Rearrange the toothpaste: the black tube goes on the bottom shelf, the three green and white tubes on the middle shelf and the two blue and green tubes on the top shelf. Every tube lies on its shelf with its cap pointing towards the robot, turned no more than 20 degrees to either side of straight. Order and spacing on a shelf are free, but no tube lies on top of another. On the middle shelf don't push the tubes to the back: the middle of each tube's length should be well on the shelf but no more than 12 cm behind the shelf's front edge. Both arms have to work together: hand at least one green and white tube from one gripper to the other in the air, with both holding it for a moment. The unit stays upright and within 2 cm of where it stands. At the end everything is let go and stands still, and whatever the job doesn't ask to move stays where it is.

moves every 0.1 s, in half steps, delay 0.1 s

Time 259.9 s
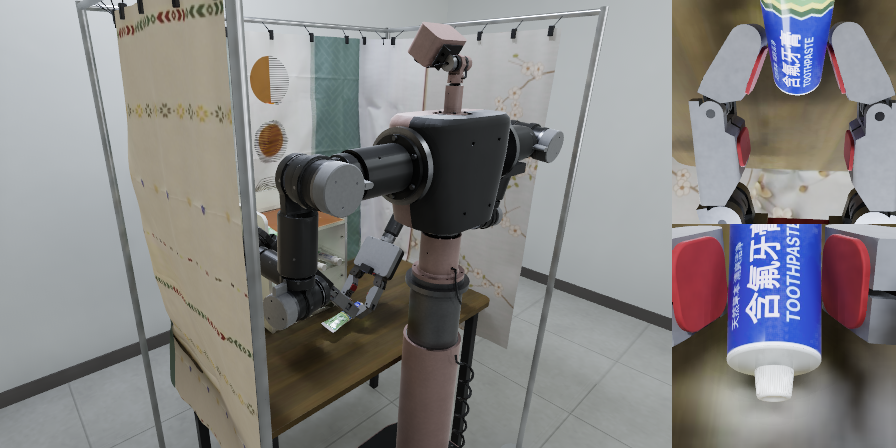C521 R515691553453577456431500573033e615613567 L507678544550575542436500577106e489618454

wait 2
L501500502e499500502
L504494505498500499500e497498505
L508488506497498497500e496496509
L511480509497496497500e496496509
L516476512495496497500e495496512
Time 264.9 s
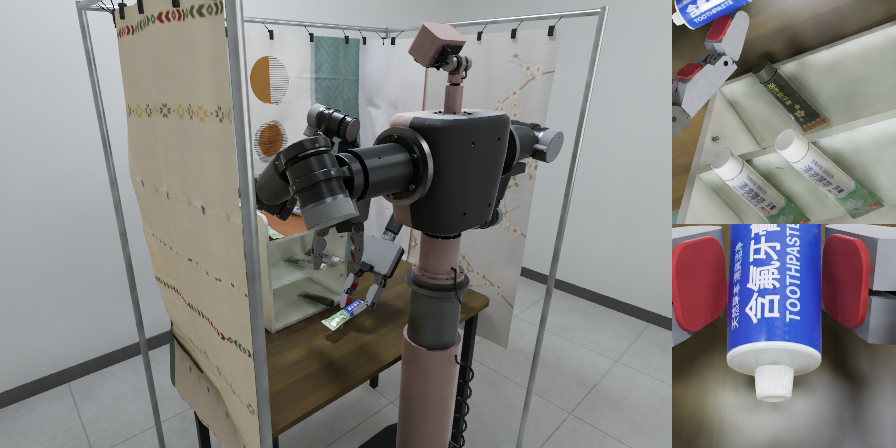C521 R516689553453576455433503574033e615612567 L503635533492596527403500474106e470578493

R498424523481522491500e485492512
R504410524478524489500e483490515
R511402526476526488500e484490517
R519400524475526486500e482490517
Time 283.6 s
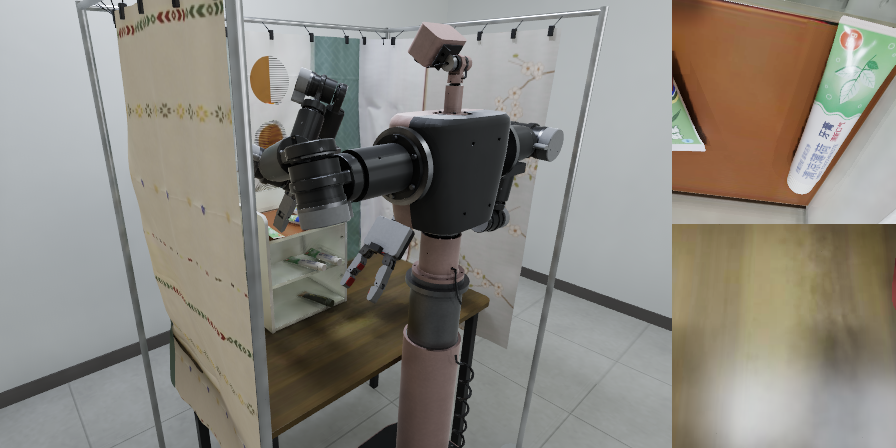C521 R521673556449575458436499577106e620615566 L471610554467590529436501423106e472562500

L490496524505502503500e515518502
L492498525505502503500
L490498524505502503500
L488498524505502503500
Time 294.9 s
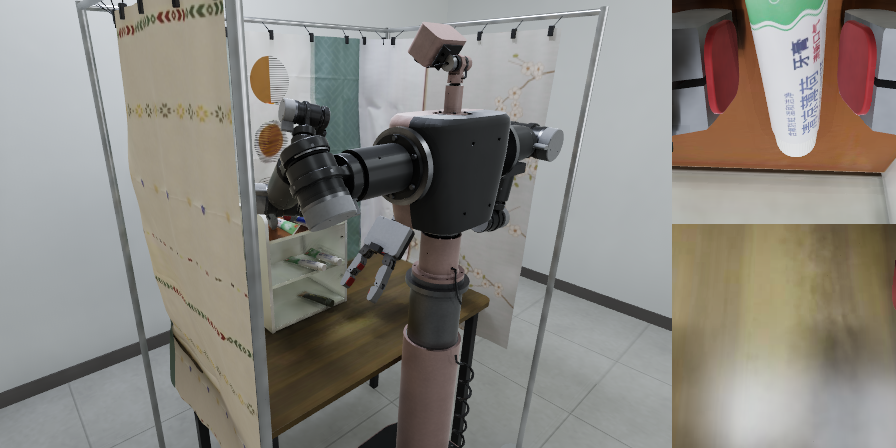C521 R521673556449575458436499577106e620615566 L457619575464584540425500434049e479578497

L500504500500500500476
L500504500500500500506
L500504500
L500504500500500500506
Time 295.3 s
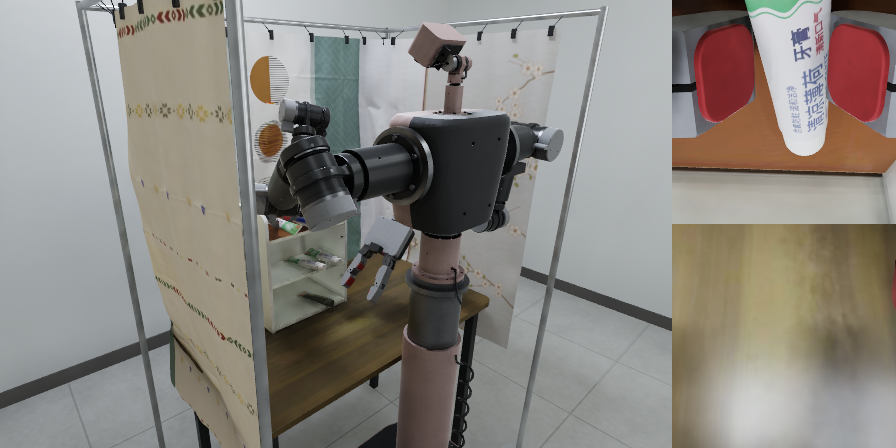C521 R521673556449575458436499577106e620615566 L457619575464584541425500434023e479579497

L500504500
hold
hold
hold
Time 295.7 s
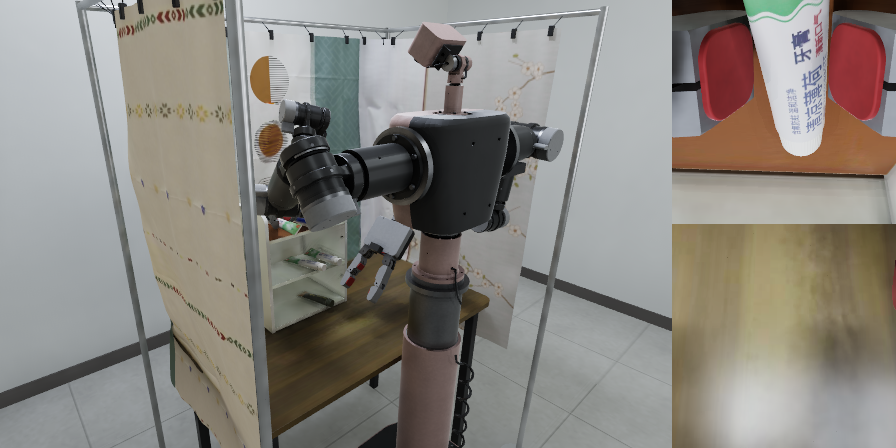C521 R521673556449575458436499577106e620615566 L457620575464584541425500434024e479579497

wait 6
L500496500
L500492500
L500482500
L500474500
L500482500
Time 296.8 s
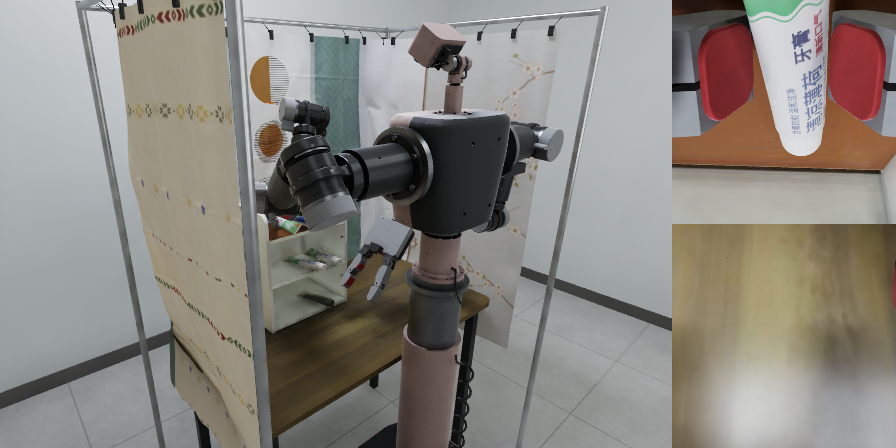C521 R521673556449575458436499577106e620615566 L457618575464584540425499434024e479578497

L500482500
L500476500
L499476502
L499486502
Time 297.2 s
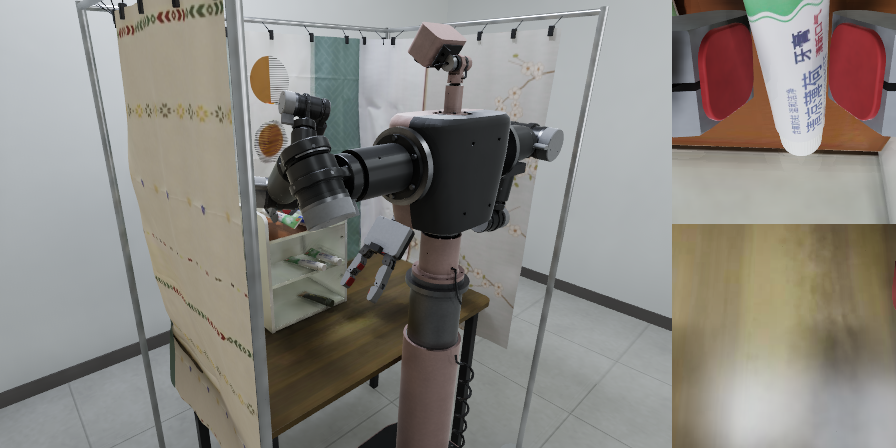C521 R521673556449575458436499577106e620615566 L457614575464584540425500434024e479575499

L500496500
hold
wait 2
L509494502500506500500e498500501
L535480505503522503500e493500498
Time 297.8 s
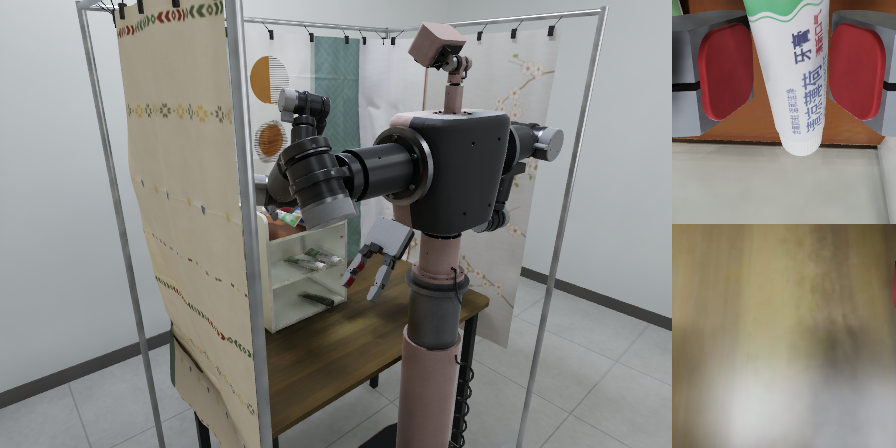C521 R521673556449575458436499577106e620615566 L458613575464584541424499435024e479573499

L567464502505542509500e486500495
L589456492503560518500e484500494
L598458477501572527500e482498495
L597468461499578534500e479500493
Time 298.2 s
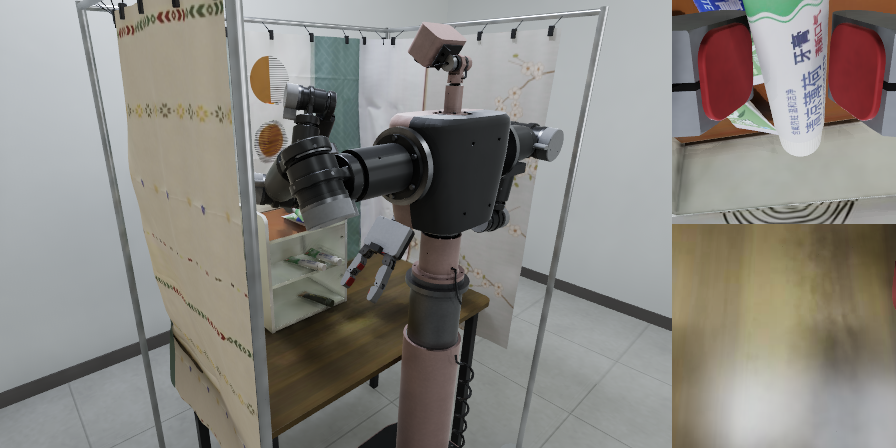C521 R521673556449575458436499577106e620615566 L473605574474581553406493466024e476573498

L585482446498576540500e478498494
L563496441498566540500e479500493
L540504448497552534500e484500494
L520504468498532521500e491498496
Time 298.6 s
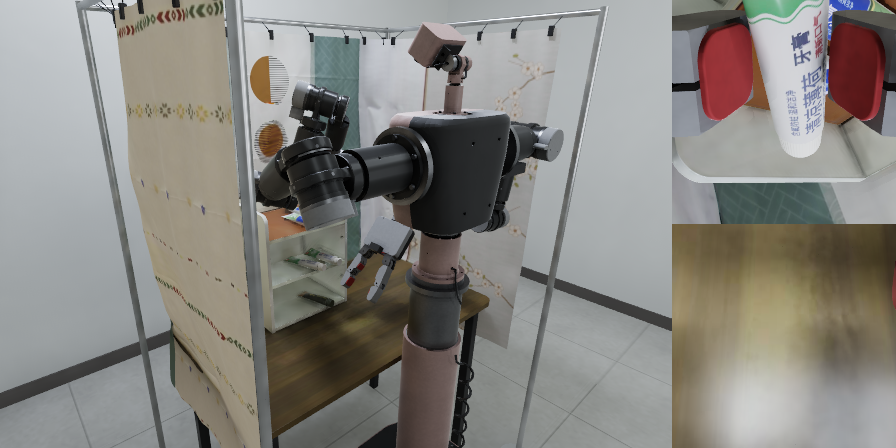C521 R521673556449575458436499577106e620615566 L490602563484576563407466517024e472573497

L505502488500512508500e496500499
hold
hold
hold
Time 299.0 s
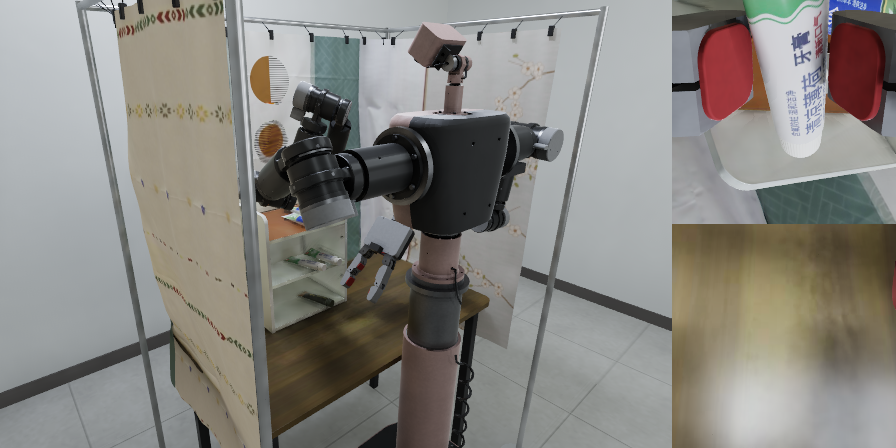C521 R521673556449575458436499577106e620615566 L491603560484575564412460525024e471574496

hold
L504504501498500499500e502504499
L514520498495506495500e505518495
L524542498491512490500e506542484
L534562495487514483500e510562475
L541576491485518477500e513576465
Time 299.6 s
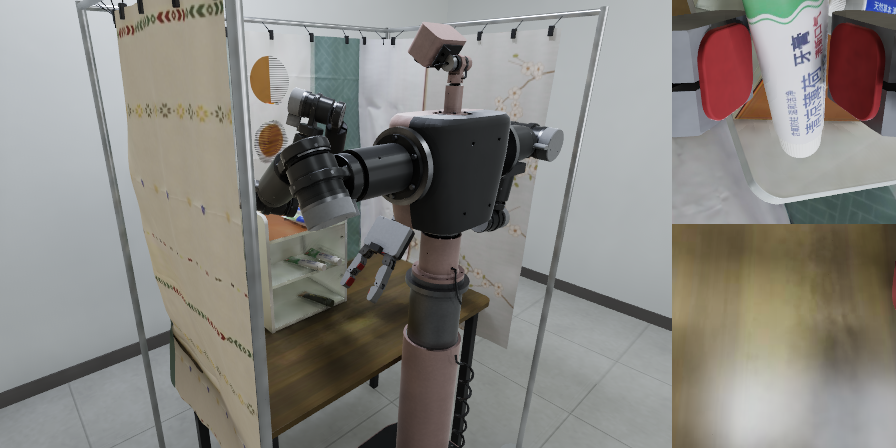C521 R521673556449575458436499577106e620615566 L495609560492579561412465533024e472580494

L542584486486520473500e519586455
L538594481486516473500e526588445
L533602476486514473500e534588437
L526606468489514474500e540584427
